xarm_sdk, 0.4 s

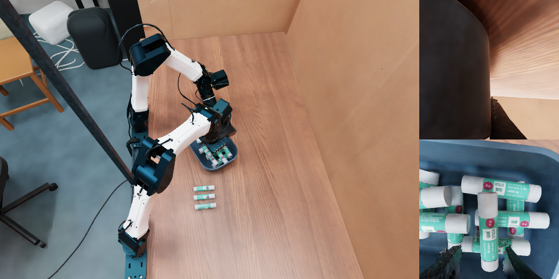R 304 89 90, 11 9 -99, 52 -85 -2, 33. L 342 208 58, 28 -70 -66, 87 47 -13, 4. Camera 242 -423 1034, 5 50 -87, 99 -10 -1
right.set_servo_cartesian([304.1, 89.5, 89.6, -178.9, -7.8, 31.3])
right.set_gripper_position(320)
left.set_servo_cartesian([341.6, 208.3, 57.9, -168.6, 47.8, 126.8])
left.set_gripper_position(38)

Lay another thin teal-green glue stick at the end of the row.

right.set_servo_cartesian([313.9, 84.0, 63.7, -181.5, -10.9, 33.3])
right.set_gripper_position(329)
left.set_servo_cartesian([339.7, 207.3, 53.2, -168.4, 47.1, 126.6])
left.set_gripper_position(0)
